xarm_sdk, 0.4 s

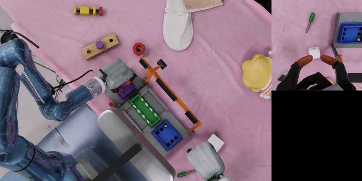R 353 -169 138, 27 -2 -96, 3 100 -1, 19, tips 28 105 111, 23 121 137, 4 69 73, -14 77 68, -33 79 67. L 338 179 56, -3 -25 -97, 100 -2 -3, 14, tips -18 98 110, -2 112 146, 7 71 81, 25 77 72, 45 80 77. Camera 223 -9 1374, 10 11 -99, 74 -67 0
right.set_servo_cartesian([352.6, -169.5, 138.5, -179.6, 15.6, 178.2])
right.set_gripper_position(157)
right.move_thumb(28.4, 105.4, 111.5)
right.move_index(22.7, 121.1, 137.4)
right.move_middle(3.6, 69.1, 73.4)
right.move_ring(-13.6, 77.3, 67.5)
right.move_little(-32.5, 79.4, 67.3)
left.set_servo_cartesian([338.4, 179.3, 55.7, -178.4, 14.6, 89.1])
left.set_gripper_position(119)
left.move_thumb(-18.2, 97.6, 110.4)
left.move_index(-2.2, 111.7, 145.6)
left.move_middle(7.0, 71.3, 80.6)
left.move_ring(24.7, 76.8, 71.6)
left.move_little(45.0, 79.6, 77.1)

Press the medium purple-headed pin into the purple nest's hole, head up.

right.set_servo_cartesian([352.8, -169.3, 138.6, -179.5, 15.6, 178.3])
right.set_gripper_position(197)
right.move_thumb(28.4, 105.6, 111.1)
right.move_index(22.7, 120.6, 137.2)
left.set_servo_cartesian([337.5, 180.3, 45.3, -178.3, 14.7, 89.3])
left.set_gripper_position(0)
left.move_thumb(-18.2, 97.5, 110.5)
left.move_index(-2.2, 111.5, 145.5)
left.move_little(45.1, 79.6, 77.2)
